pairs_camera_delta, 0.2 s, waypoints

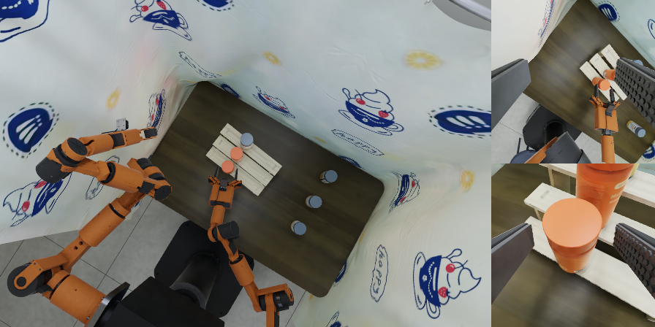R -76 24 1383, 11 -69 72, 99 14 -1, 71. L -311 -89 1001, 14 -18 97, 97 -17 -17, 73. Camera 1520, 0 -10 -100

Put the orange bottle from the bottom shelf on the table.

R: position x=+2 y=-6 z=+13 rotation rx=-0.1 ry=+0.4 rz=+0.4 grip=+2 | L: rotation rx=+0.1 ry=+0.0 rz=+0.0
